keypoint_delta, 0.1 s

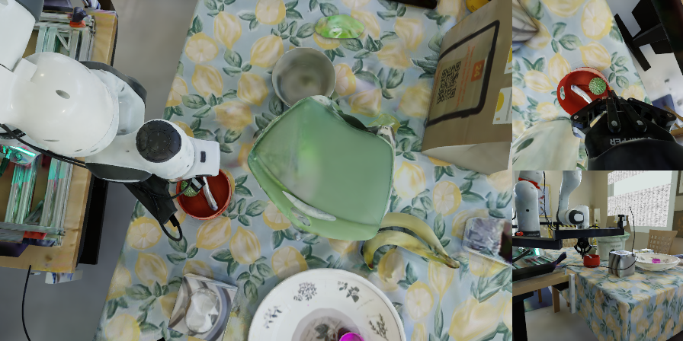R -157 1199 170, 0 100 0, -69 0 72, 5. Camera 1265, 0 99 14, 100 0 0

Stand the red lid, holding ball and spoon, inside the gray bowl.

R497491500496500504503500496
